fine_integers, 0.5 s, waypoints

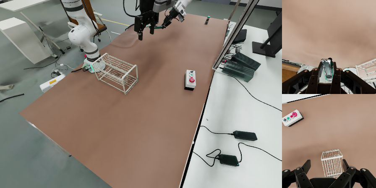R 543 -569 453, -3 -5 -100, -19 -98 6, 88. L 403 36 242, -53 -31 -79, 51 -86 0, 32. Camera 814 -1087 757, -30 51 -80, 87 50 -1
54333,-56939,45278,30696,-3007,-329,8840,40259,3611,24244,27243,7460,-9329,3176

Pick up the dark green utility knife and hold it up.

55049,-53314,44452,30696,-3007,-329,8840,40182,3543,24360,27261,7437,-9326,0
